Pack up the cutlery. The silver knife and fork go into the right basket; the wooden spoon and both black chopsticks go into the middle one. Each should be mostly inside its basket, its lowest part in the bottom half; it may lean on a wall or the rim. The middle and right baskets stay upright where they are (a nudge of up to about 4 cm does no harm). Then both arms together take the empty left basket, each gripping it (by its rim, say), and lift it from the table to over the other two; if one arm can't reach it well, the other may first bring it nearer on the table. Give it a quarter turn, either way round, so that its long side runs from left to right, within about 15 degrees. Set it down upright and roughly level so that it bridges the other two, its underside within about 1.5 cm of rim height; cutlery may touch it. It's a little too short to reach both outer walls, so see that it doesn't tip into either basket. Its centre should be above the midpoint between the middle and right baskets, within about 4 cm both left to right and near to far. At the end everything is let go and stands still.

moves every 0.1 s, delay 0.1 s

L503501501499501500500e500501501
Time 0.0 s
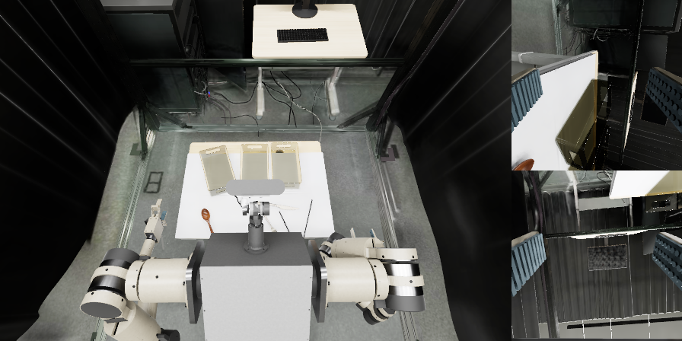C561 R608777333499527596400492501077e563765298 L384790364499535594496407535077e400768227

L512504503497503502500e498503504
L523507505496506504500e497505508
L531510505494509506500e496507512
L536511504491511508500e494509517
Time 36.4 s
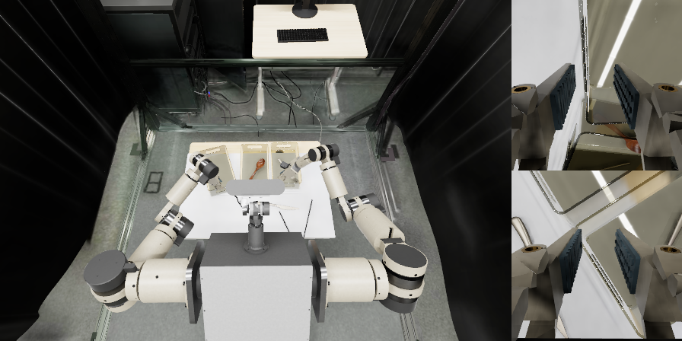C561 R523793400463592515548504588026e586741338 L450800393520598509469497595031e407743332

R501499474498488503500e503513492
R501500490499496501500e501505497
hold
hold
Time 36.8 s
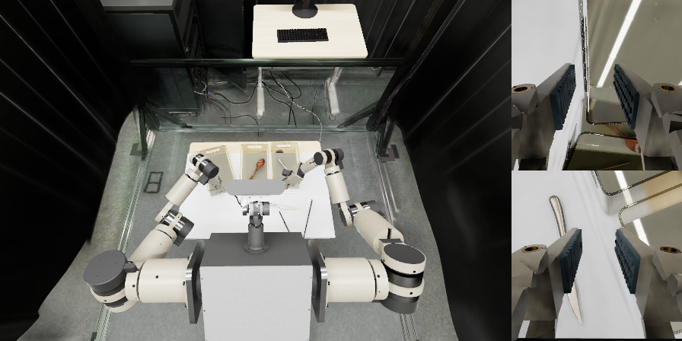C561 R523793391458591507534508594026e588747334 L450800393520598509469497595031e407743332

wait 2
R497506497501499501500e499506496
R489519490503495504500e497519485
R481533481505490507500e494532473
R478541473506489508500e493538463
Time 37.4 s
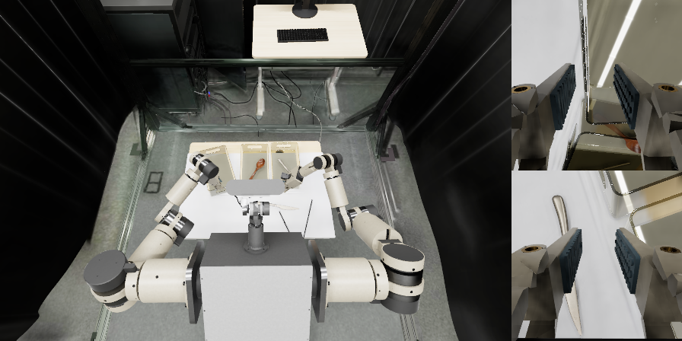C561 R520798388454588508528506596026e587753330 L450800393520598509469497595031e407743332

R480540471506491508500e493537458
R485533474505494507500e493529462
R491521483503497504500e496518474
R497508493e498506490
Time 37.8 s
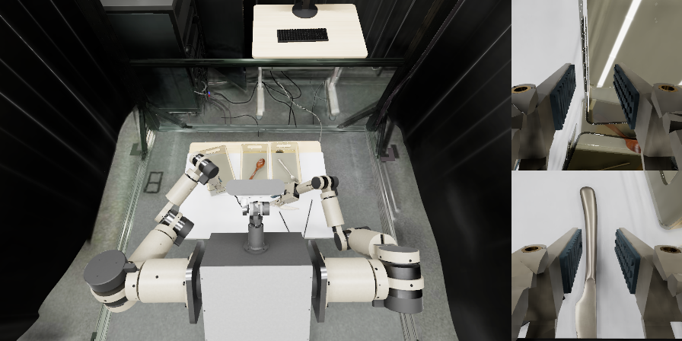C561 R513813377444582509516500599026e585766315 L450800393520598509469497595031e407743332

R500502498
hold
hold
hold
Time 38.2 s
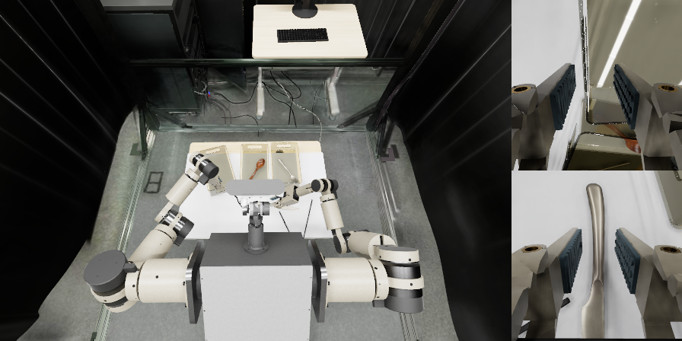C561 R512814376443582509516500599026e584768312 L450800393520598509469497595031e407743332

R500505500
R500511500501500501500
R500513499
R500513499
R499510500
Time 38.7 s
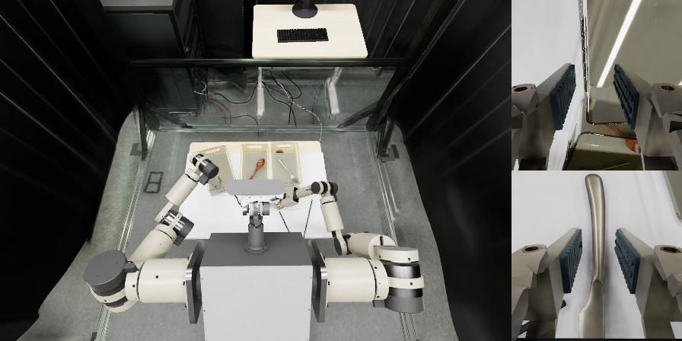C561 R512819376442581510516499599026e585769311 L450800393520598509469497595031e407743332

R500507500
R500504499
R500503499
R500501500500500500473
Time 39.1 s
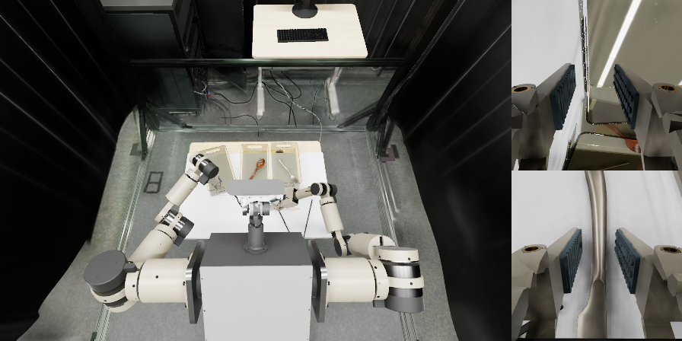C561 R512821376442581510516499599026e585769310 L450800393520598509469497595031e407743332

R500500500500500500473
R501499500501500500483
R501500499500500500488
R500500499500500500488
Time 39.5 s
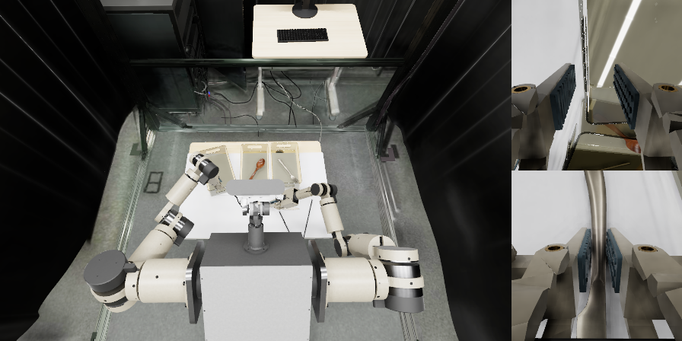C561 R512821376442581511516499599012e585769310 L450800393520598509469497595031e407743332

R500500500500500500488
R500494500
R500488500
R500486501
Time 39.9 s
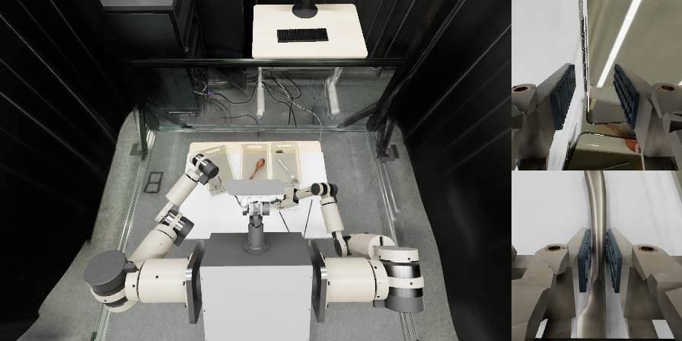C561 R512819376442581510516499599012e585769310 L450800393520598509469497595031e407743332

R500486500
R500486500
R499486501
R499486501
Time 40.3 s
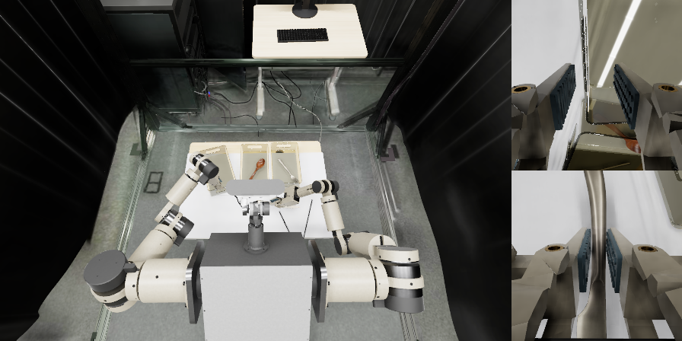C561 R513813376442581510516499599012e585768312 L450800393520598509469497595031e407743332

R500486500
R500486500
R500486501
R500486501
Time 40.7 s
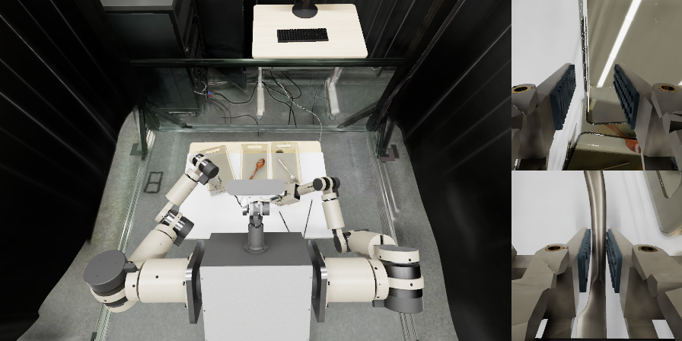C561 R513808376443581510516499599012e584767313 L450800393520598509469497595031e407743332

R500486500
R500486500
R500486501
R499486501
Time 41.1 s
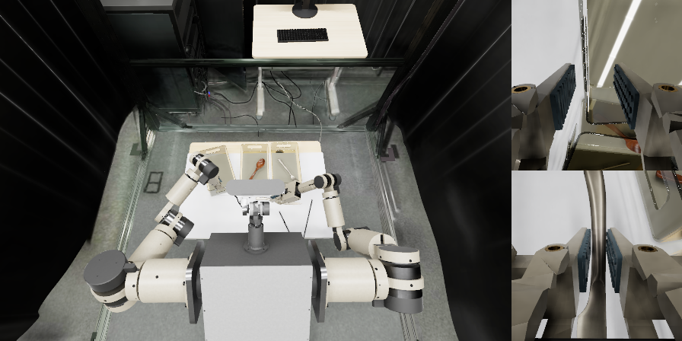C561 R513802375443581510516499599012e584766315 L450800393520598509469497595031e407743332

R499486500
R500492500
R500498501
hold
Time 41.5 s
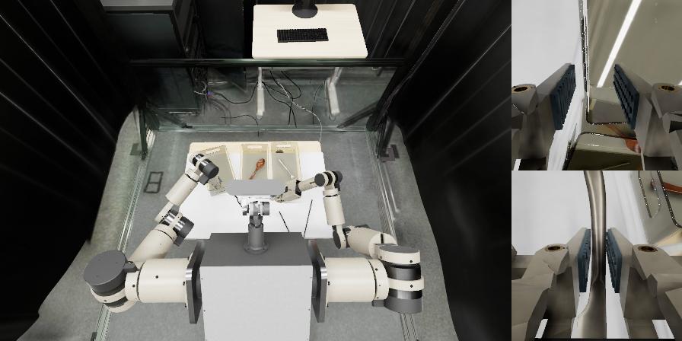C561 R512797376442581510516499599012e583764317 L450800393520598509469497595031e407743332

hold
R500499508500503500490e498498501
R502497529500513501490e493496504
R506496554500525502490e487492506
R512494571499534503490e481488507
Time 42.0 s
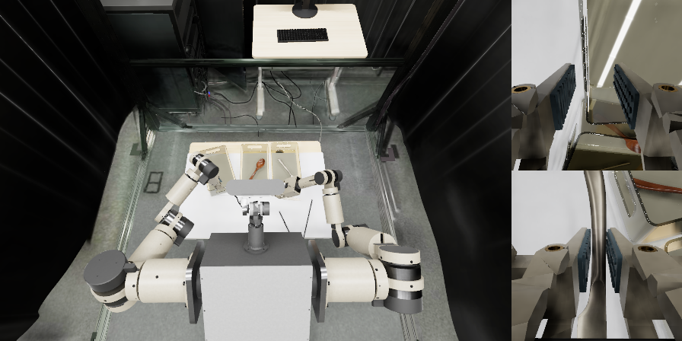C561 R513797385444581519531499595012e581763318 L450800393520598509469497595031e407743332

R519493578499539505490e477485509
R525493578500541506490e475483508
R528494570500540507490e474481507
R528494559501536507490e476480506
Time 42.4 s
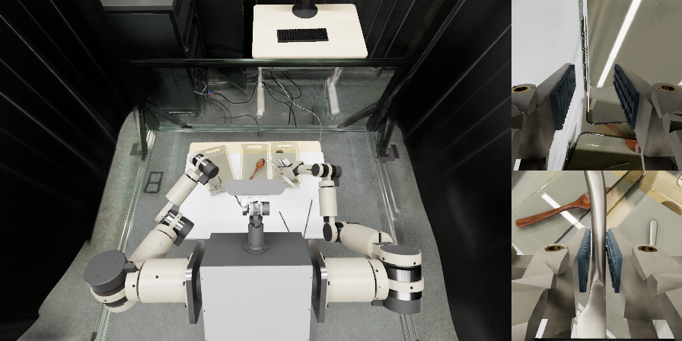C561 R523794419459577549579504561012e571756321 L450800393520598509469497595031e407743332

R524495547502531507490e478481505
R518495534502524506490e482483504
R511496522502517504490e487487503
R505497512501510503490e492492501
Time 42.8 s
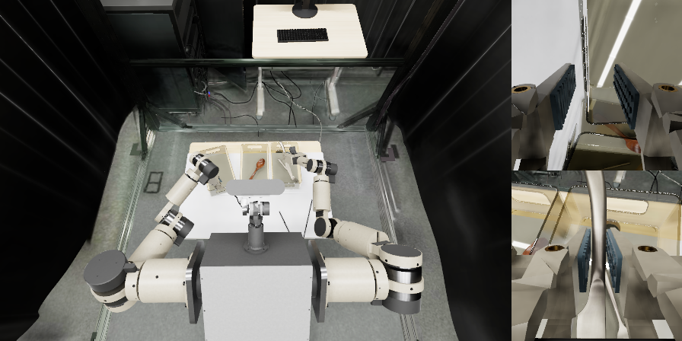C561 R533792438477572565597511522012e563749323 L450800393520598509469497595031e407743332

R501499504500503501490e497497501
hold
hold
hold
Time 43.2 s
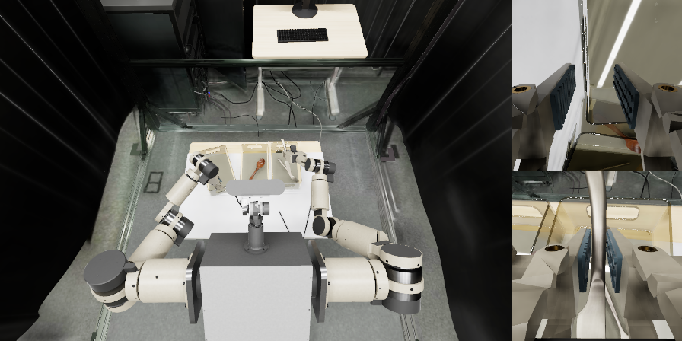C561 R534792440480572566598512517012e562747324 L450800393520598509469497595031e407743332

hold
R500505500
R500511500
R500513499e514509501
R500513499e517510502
R501513500
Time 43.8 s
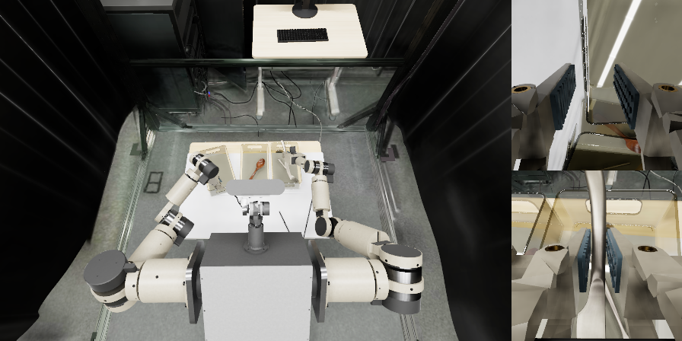C561 R534796440479572567598513517012e564749324 L450800393520598509469497595031e407743332

R500512500
R500513499
R500513499e511506501
R500513499e513506502
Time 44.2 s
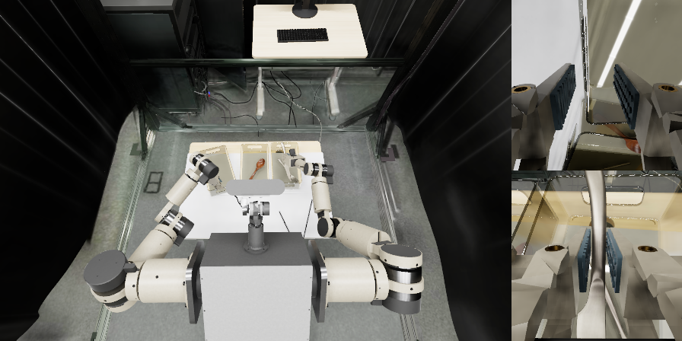C561 R534801440480572567598513517012e567751324 L450800393520598509469497595031e407743332

R501512500
R501512500
R500513500
R500513499
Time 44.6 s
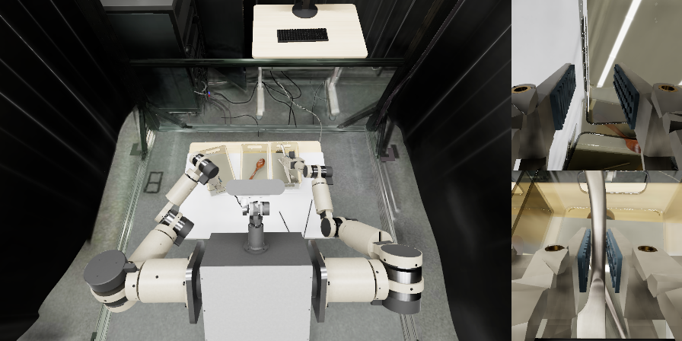C561 R534807440480572567598512517012e570752325 L450800393520598509469497595031e407743332

R500512499
R501513499e509503502
R501513500e510502502
R501509500
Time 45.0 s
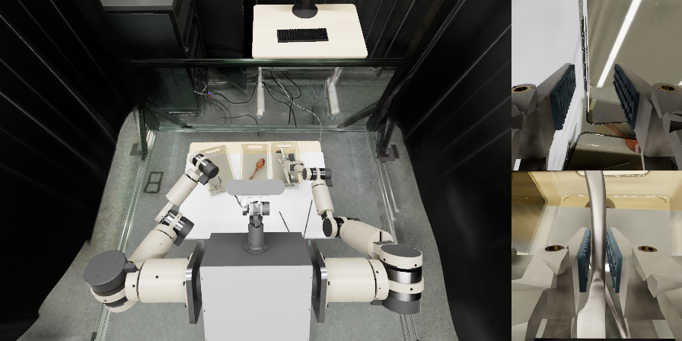C561 R534812440480572567598512517012e572753325 L450800393520598509469497595031e407743332

R500506500
R500504500500500501515
R500501500500500500515
R500500500500500500513
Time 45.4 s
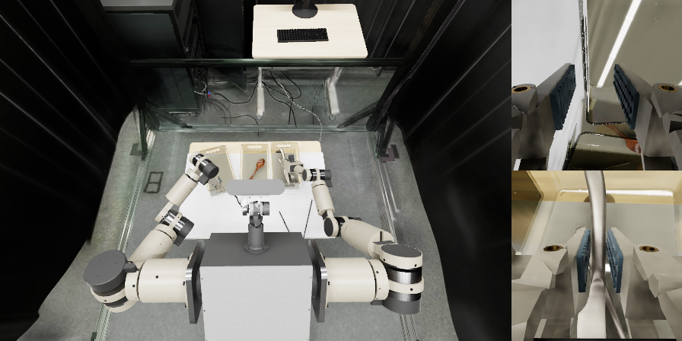C561 R534814440479572567598513517018e573753325 L450800393520598509469497595031e407743332

hold
hold
hold
hold
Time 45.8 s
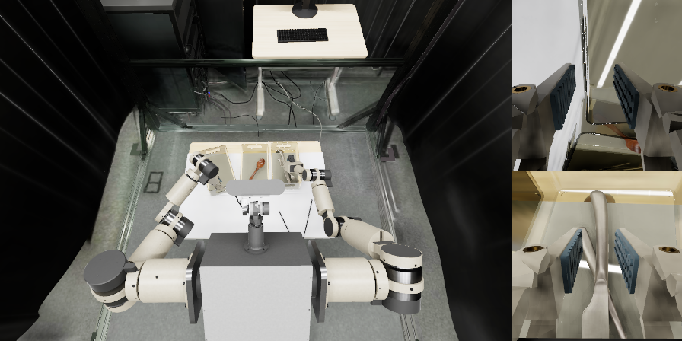C561 R534814440479572567598513517026e573753325 L450800393520598509469497595031e407743332

R500494500
R500488500
R500486500
R500486500
R499487500
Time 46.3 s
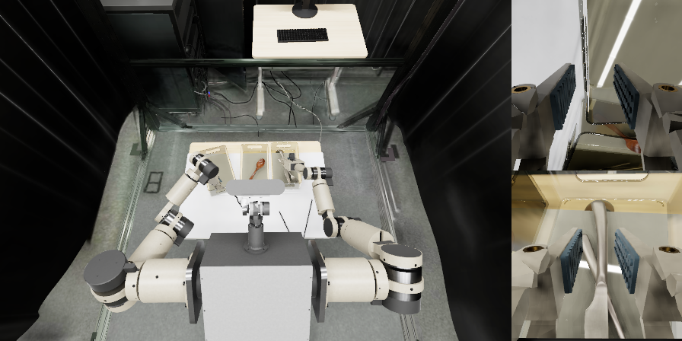C561 R534809440479572567598513517026e573753325 L450800393520598509469497595031e407743332

R499486500
R500487500500500500514e505499503
R500488500500500500514e507499503
R500488501501500500509
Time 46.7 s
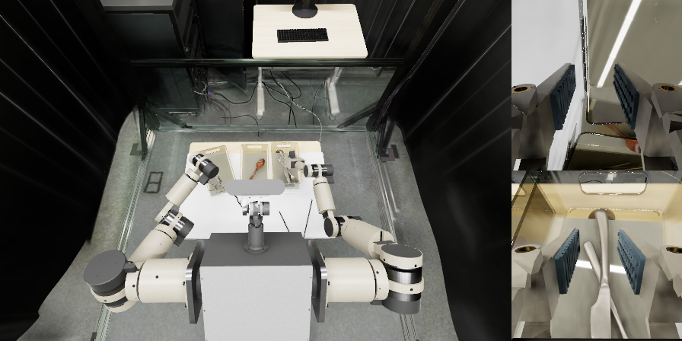C561 R534804440479572566598513517034e573753325 L450800393520598509469497595031e407743332

R500488501
R500489500
R499488500
R499493500
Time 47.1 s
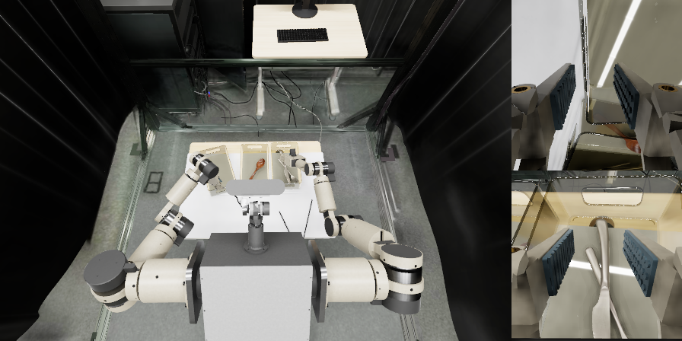C561 R534799440479571567598513517039e574753326 L450800393520598509469497595031e407743332

R500498501
hold
hold
hold
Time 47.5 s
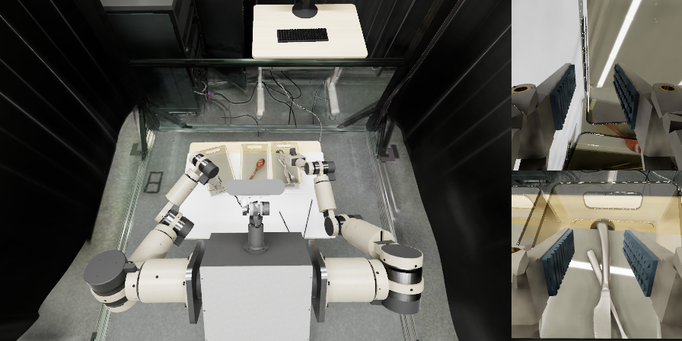C561 R534798440479571567598513517039e574752326 L450800393520598509469497595031e407743332

R499499499e500499501
R495497498e500499501
R491494495499500501500e501498501
R487492492499500502500e502499501
R484490490499501502500e503499501
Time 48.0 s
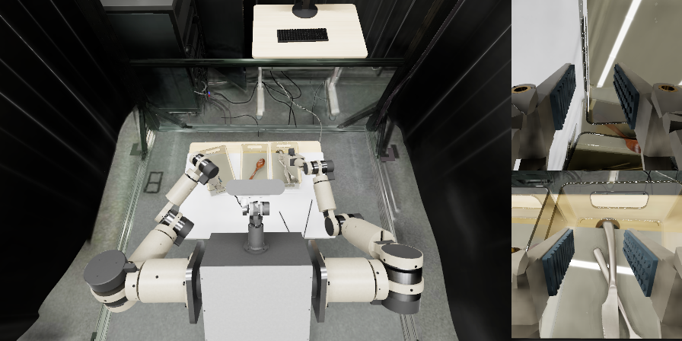C561 R531796438478572566598514516039e574752326 L450800393520598509469497595031e407743332

R481489487499501502500e503499501
R479488483499501503500e504500501
R477490478498501503500e506500501
R477492474497501502500e506499502
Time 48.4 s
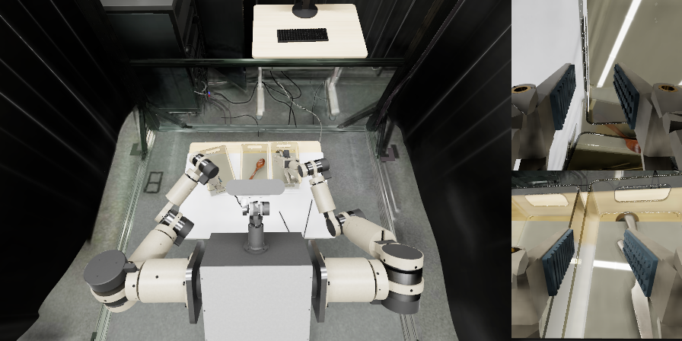C561 R522792431477572565597519514039e576752327 L450800393520598509469497595031e407743332

R477494470497501502500e507499502
R479497466497502501500e508500502
R482501462497503500500e509499502
R486505459497503500500e510499502
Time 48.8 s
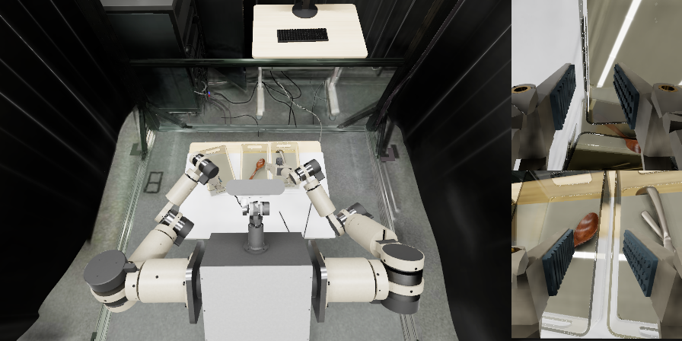C561 R513790417477575562597522510039e579752328 L450800393520598509469497595031e407743332

R491509457496503499500e511500503
R497513454496504498500e511499503
R504516453497505498500e513499503
R511519454498505497500e514498504
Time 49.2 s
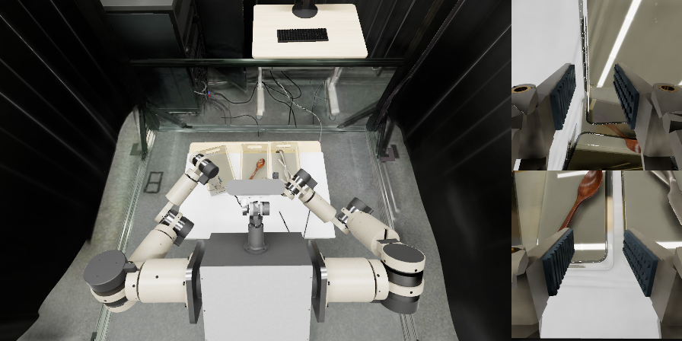C561 R511795397482579558598521502039e583751329 L450800393520598509469497595031e407743332

R517521456498506495500e512497505
R524521457498506494500e511496505
R530520460499506495500e513496505
R535519464501507495500e513496505
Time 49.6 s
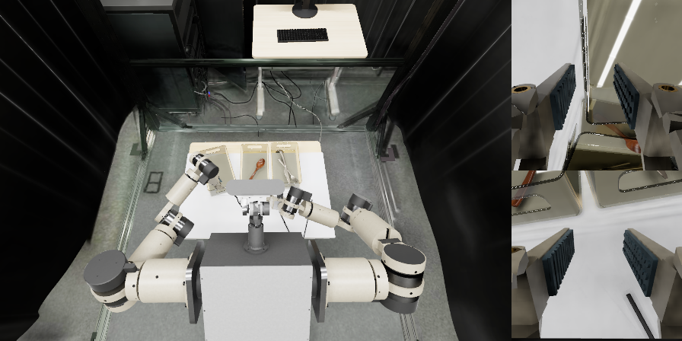C561 R520804378493582557599514491039e589750331 L450800393520598509469497595031e407743332

R539518467502507494500e511496504
R540515471502506494500e510496504
R541512476502506494500e510495504
R541509480503506494500e509495504
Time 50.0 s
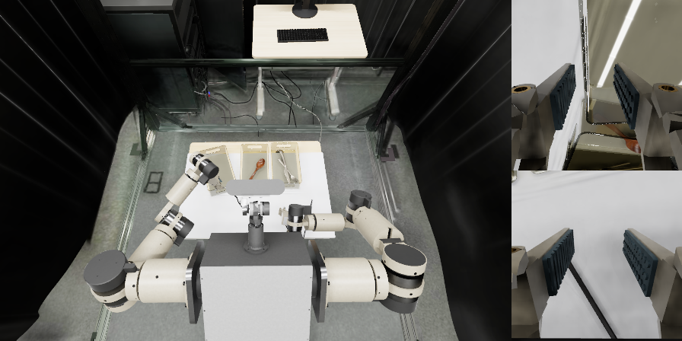C561 R537812364506580559598506481039e594748333 L450800393520598509469497595031e407743332

R538507483504505495500e508495504
R535505487503504496500e507496504
R531502490503504496500e507496503
R525501492503503497500e504497502
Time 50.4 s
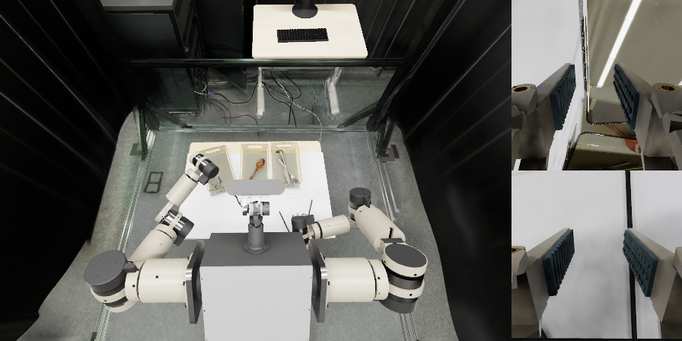C561 R554814358517577562596501473039e597746334 L450800393520598509469497595031e407743332

R517501495502502498500e503498502
R510500498e502499501
R503500499e501500500
hold
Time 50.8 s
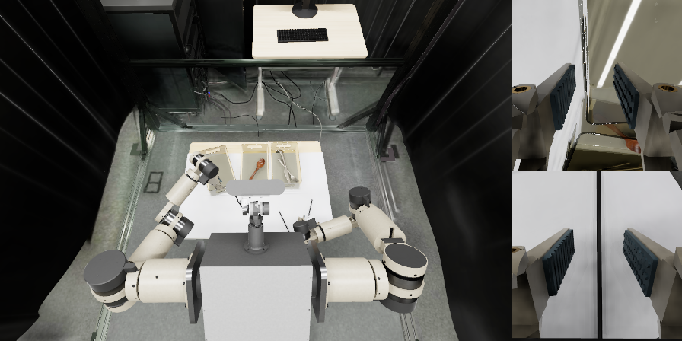C561 R560814356520575563596499471039e599746335 L450800393520598509469497595031e407743332

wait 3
R500505500
R500511499
R500512499
R500512499
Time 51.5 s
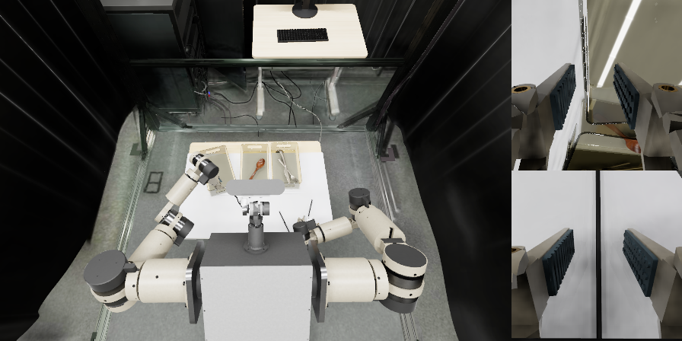C561 R560817356520575564596499471039e599747334 L450800393520598509469497595031e407743332

R500510499
R500507500
R500504500
R501503500
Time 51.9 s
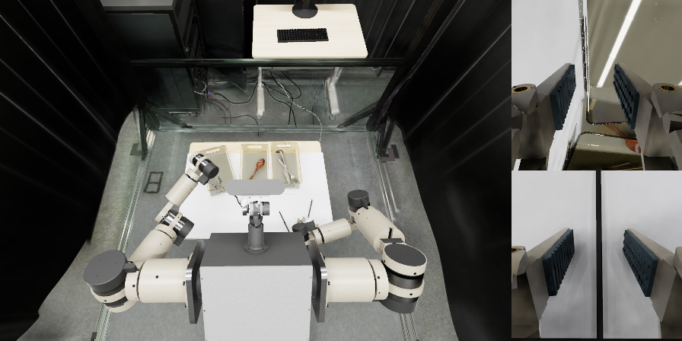C561 R560821355520575563596499471039e599748333 L450800393520598509469497595031e407743332

R500502500500499500495
R500500500500499500495
R500500500500500500492
R500500500500500500492
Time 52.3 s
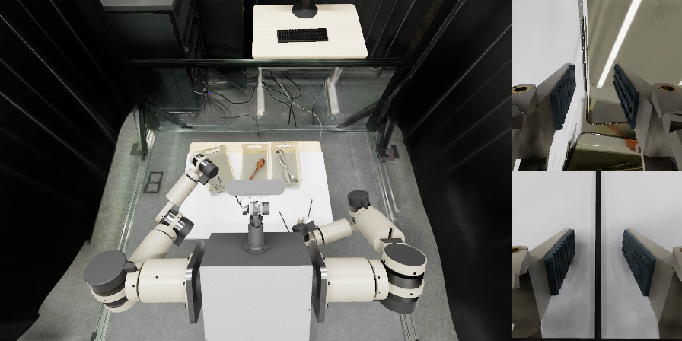C561 R560821355520575564596499471037e599748333 L450800393520598509469497595031e407743332

R500500500500500500492
R500499500500500500492
R500498499500500500492
R500500500500500500492
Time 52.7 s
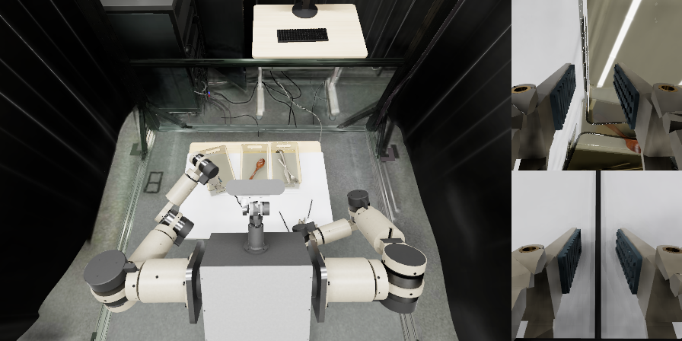C561 R560821355520575564596499471026e599748333 L450800393520598509469497595031e407743332

R500500500500500500492
R500501500500500500492
R500500500500500500492
R500500500500500500493
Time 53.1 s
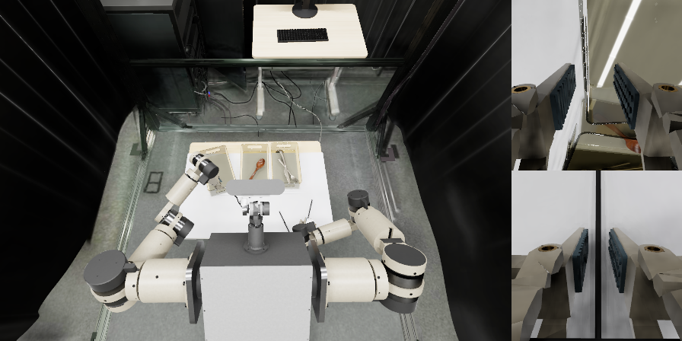C561 R560821355520575564596499471015e599748333 L450800393520598509469497595031e407743332

R500501501500500500506
R500502502500500500509
R500501502500500500495
R500500501500500500492
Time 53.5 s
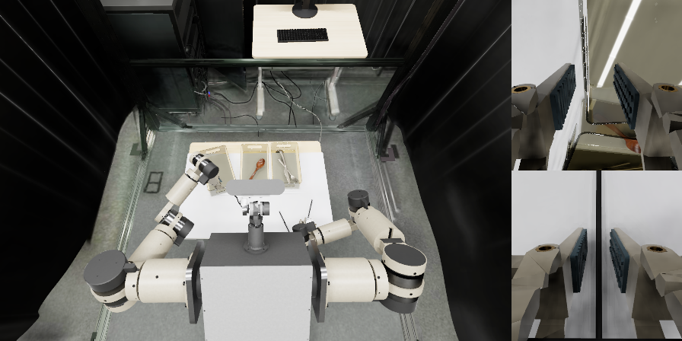C561 R560821355520575564596499471017e599748333 L450800393520598509469497595031e407743332

R500498499500500500493
R500498499500500500495
R499500500500500500495
R500500501500500500495
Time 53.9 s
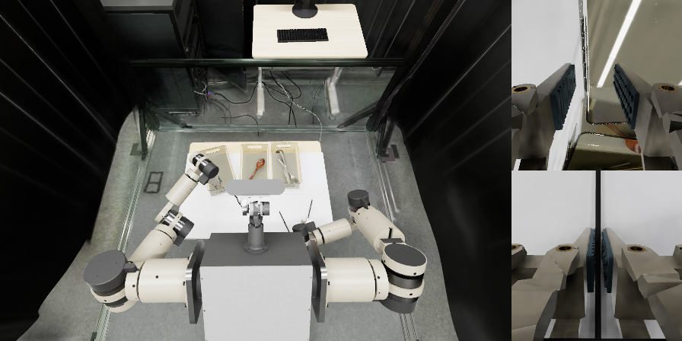C561 R560820355520575564596499471004e599748333 L450800393520598509469497595031e407743332

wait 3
R500501500500500500506
hold
hold
R500501500
hold
R500502500
hold
hold
R500502499
hold
hold
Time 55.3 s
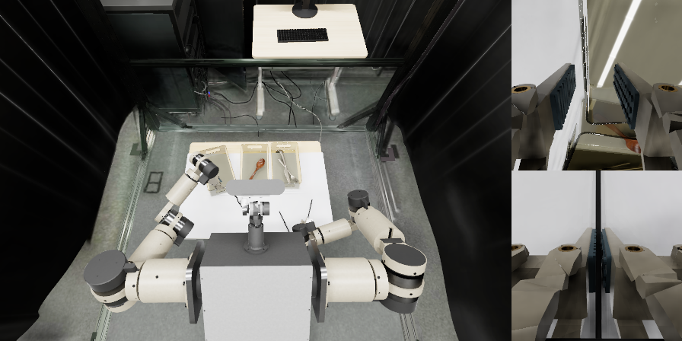C561 R560821355520574564596499471003e599748333 L450800393520598509469497595031e407743332

R500502500
R500502500
R500502499
R500500500
R500500500
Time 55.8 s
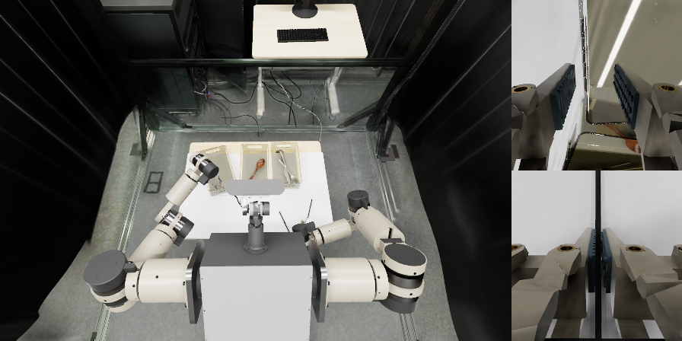C561 R560821355520574564596499471004e599748333 L450800393520598509469497595031e407743332

R500498500
R500496500
hold
R500494500
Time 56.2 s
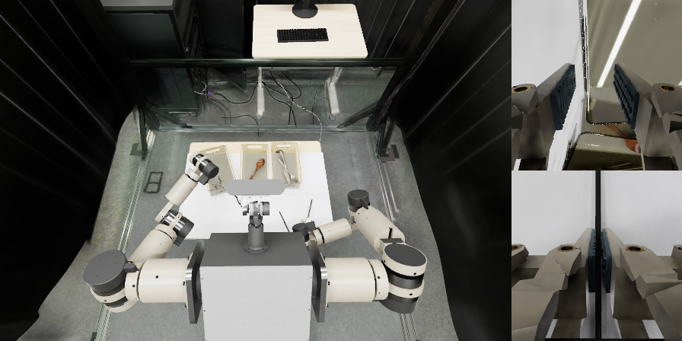C561 R560820355520575564596499471004e599748333 L450800393520598509469497595031e407743332

R500488500
R500487501
R500487501
R500487501
